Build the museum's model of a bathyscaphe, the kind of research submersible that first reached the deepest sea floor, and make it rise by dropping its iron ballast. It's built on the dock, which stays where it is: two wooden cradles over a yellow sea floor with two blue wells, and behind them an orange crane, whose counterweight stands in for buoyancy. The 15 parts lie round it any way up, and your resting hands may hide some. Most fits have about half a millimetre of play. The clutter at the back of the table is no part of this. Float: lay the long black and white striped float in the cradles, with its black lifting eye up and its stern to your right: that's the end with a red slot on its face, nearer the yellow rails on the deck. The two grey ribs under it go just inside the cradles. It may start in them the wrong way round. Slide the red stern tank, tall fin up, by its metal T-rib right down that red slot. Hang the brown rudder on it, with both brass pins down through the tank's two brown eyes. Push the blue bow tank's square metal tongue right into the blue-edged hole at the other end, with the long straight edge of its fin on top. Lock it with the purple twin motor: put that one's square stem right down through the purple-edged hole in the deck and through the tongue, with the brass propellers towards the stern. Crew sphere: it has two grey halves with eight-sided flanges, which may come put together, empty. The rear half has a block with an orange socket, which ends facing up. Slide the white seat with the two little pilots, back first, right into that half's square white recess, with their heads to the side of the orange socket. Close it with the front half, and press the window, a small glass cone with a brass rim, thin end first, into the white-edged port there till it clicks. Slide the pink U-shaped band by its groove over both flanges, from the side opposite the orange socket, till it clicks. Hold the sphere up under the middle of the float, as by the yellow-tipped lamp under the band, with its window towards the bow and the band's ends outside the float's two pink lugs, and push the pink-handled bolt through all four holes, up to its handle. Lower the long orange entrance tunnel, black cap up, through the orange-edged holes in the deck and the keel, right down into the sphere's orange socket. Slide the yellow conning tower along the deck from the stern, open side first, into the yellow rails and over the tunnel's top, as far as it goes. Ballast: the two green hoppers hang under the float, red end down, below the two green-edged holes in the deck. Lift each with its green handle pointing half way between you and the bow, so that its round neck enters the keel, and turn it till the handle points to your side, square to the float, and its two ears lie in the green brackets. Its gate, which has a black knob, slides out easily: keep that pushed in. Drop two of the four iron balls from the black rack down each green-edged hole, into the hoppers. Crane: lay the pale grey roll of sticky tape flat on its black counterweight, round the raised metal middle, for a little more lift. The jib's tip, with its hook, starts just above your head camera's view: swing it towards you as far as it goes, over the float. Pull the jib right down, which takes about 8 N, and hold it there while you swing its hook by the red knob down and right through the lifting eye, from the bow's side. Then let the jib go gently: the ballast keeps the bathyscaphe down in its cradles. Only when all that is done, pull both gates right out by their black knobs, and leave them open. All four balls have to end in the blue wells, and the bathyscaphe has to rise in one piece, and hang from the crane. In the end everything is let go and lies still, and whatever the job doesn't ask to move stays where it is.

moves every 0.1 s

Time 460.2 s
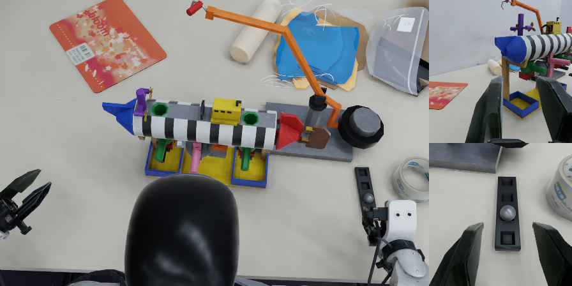C560 R582717335499548588600501501041e565688254 L434680333570480568570502428028e427689265

R503509498497500499500
R502508499498500499500
R500506499
R498503499
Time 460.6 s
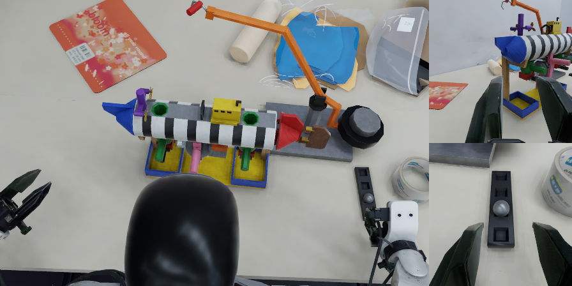C560 R583718335500549587600500500041e565688255 L434680333570480568570502428028e427689265

R497502498
R497502498
R497502498
R497502498
R497502499
R498501500
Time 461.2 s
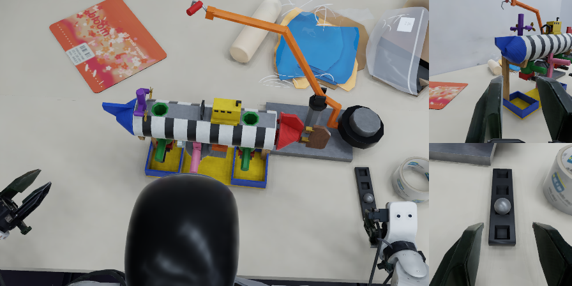C560 R583719335500550587600500500041e565688255 L434680333570480568570502428028e427689265

hold
hold
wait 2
R499503506
R499507513
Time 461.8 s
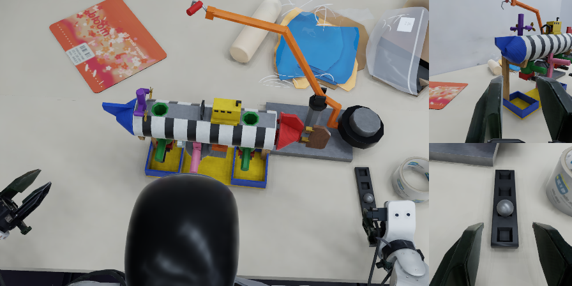C560 R582719337499549587600500501041e565688256 L434680333570480568570502428028e427689265

R500510516
R502511515
R502509510
R502507508
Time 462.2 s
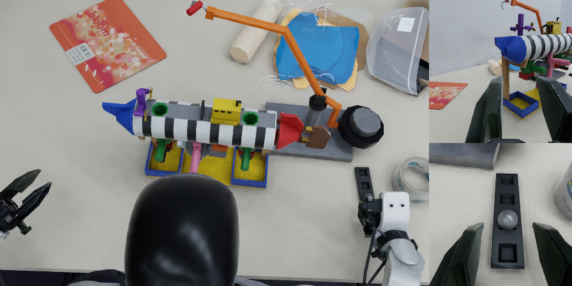C560 R582722341499549587600501501041e565690261 L434680333570480568570502428028e427689265

R502506508
R501505509
R502503505
R502502505
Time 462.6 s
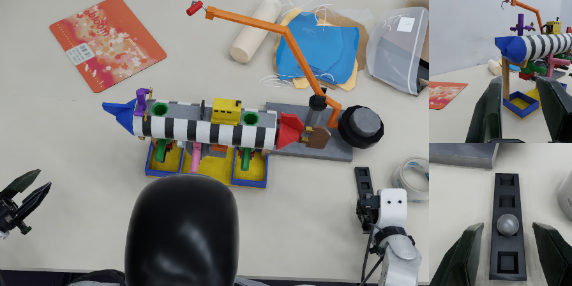C560 R582724344499550587600501501041e565691263 L434680333570480568570502428028e427689265

R501503506
R501503508
R501503507
R501502505
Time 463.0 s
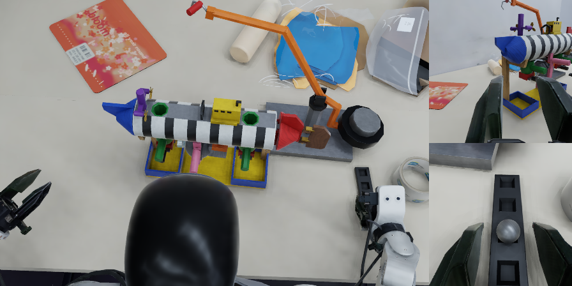C560 R582725346499550587600500501041e565692265 L434680333570480568570502428028e427689265

R501500503
R501500502
R501499502
R501499502
